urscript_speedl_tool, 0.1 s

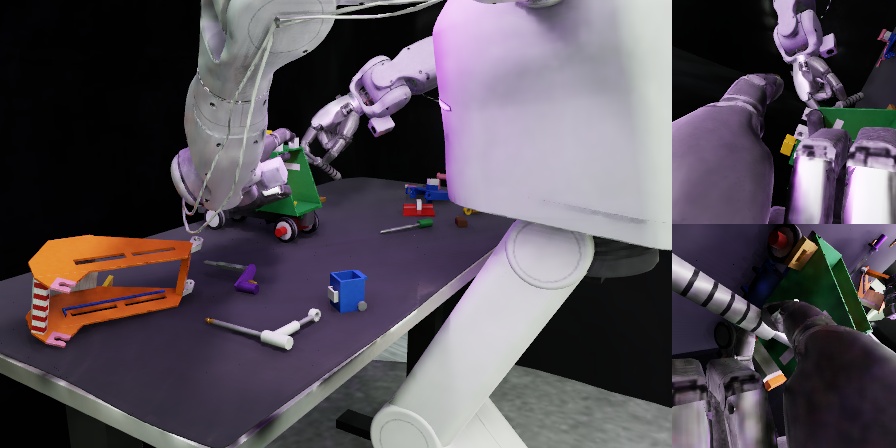R -33 213 1288, -21 83 -52, 79 -17 -58, 14, tips -36 -84 196, -33 -104 195, -18 -75 99, 1 -78 91, 19 -87 80. L -79 148 1032, 72 -26 64, -25 77 58, 34, tips -45 74 198, -43 117 198, -17 75 101, 3 76 93, 21 82 84. Camera 338, 0 26 97, 100 0 0

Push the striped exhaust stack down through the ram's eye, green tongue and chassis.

speedl(in_tool([-0.048, 0.029, -0.013, -0.06, -0.33, -0.01]), a=5) # right
rq_move(255) # right
set_thumb([0.000, 0.000, 0.000]) # right
set_index([0.000, 0.000, 0.000]) # right
set_middle([0.000, 0.000, 0.000]) # right
set_ring([0.000, 0.000, 0.000]) # right
set_little([0.000, 0.000, 0.000]) # right
speedl(in_tool([0.010, 0.001, 0.020, 0.22, -0.21, -0.03]), a=5) # left
rq_move(157) # left
set_thumb([0.000, 0.000, 0.000]) # left
set_index([0.000, 0.000, 0.000]) # left
set_middle([0.000, 0.000, 0.000]) # left
set_ring([0.000, 0.000, 0.000]) # left
set_little([0.000, 0.000, 0.000]) # left
